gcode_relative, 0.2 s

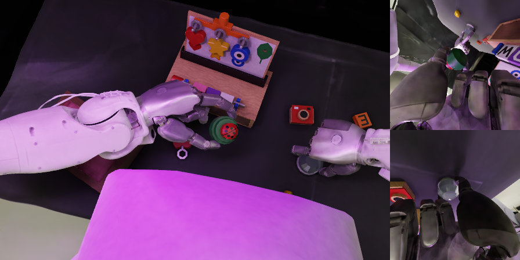R 380 -212 22, 1 -2 -100, -50 -87 1, 52, tips -54 -65 201, -52 -129 200, -26 -77 97, -6 -78 92, 12 -86 82. L 366 13 152, -17 -83 -53, 95 -28 14, 52, tips -52 67 197, -52 133 198, -27 81 94, -5 83 90, 13 89 80. Camera 174 24 794, 27 6 -96, 21 -98 0

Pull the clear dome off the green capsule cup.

T1 G91 G1 X0.2 Y-0.3 Z-3.3 A0.0 B0.0 C0.0 S9.0
T2 G91 G1 X0.0 Y0.0 Z0.0 A0.0 B0.0 C0.0 S7.2
